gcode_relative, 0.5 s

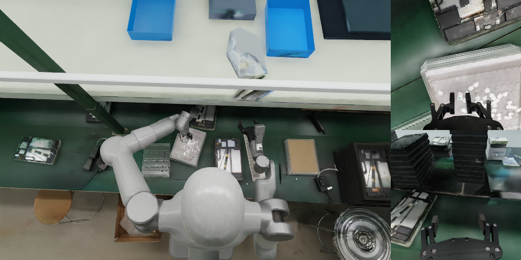R 459 -217 198, 95 15 -29, 16 -99 1, 71. L 412 126 53, 0 0 -100, -43 -90 0, 19. Camera 61 46 1282, 30 2 -95, 4 -100 -1

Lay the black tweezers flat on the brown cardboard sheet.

T2 G91 G1 X-23.4 Y7.6 Z36.8 A0.0 B0.0 C0.0 S23.0
